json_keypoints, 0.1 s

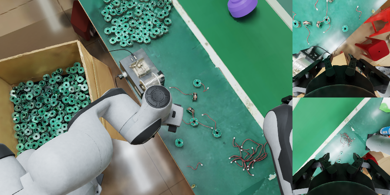R 330 -314 309, 1 1 -100, -100 1 -1, 85. L 281 73 149, 1 1 -100, -100 -1 -1, 55. Camera 31 42 1192, 31 8 -95, 24 -97 0
{"right": {"points": [329.4, -316.1, 428.6, 382.7, -314.9, 308.9, 277.8, -313.8, 308.2]}, "left": {"points": [279.4, 72.0, 268.6, 243.4, 72.8, 148.1, 318.9, 73.7, 149.2]}}

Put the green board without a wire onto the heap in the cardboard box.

{"left": {"points": [269.0, 7.9, 224.7, 230.9, 6.4, 104.7, 306.9, 9.3, 104.7]}}
